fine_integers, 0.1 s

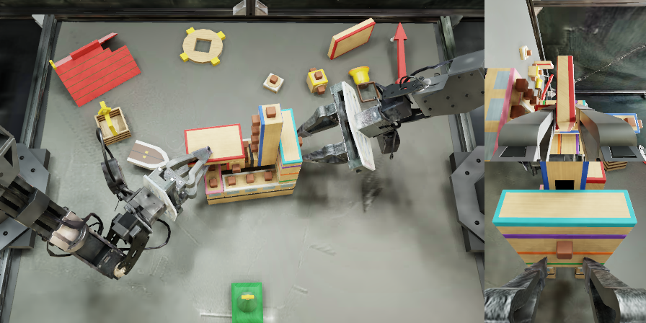R 66 -88 104, -12 76 -64, 99 15 0, 35. L 41 73 121, 80 -59 -1, 0 -1 100, 15. Camera -267 12 839, 38 0 -92, 1 -100 0
6601,-8793,10434,-15495,-17996,-7253,3455,4058,7310,12083,14533,7293,7295,1526

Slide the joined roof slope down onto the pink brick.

6616,-8796,10429,-15491,-17980,-7262,3382,4045,7127,12061,14513,7249,7317,0
